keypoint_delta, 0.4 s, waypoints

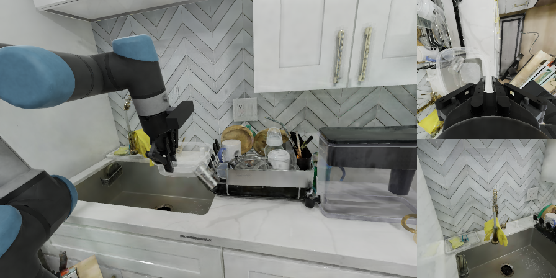R -120 223 493, 6 97 22, -30 23 -92, 16. Camera 464, -3 32 95, 100 9 0

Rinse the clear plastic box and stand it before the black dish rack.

R640606479491504486503497515
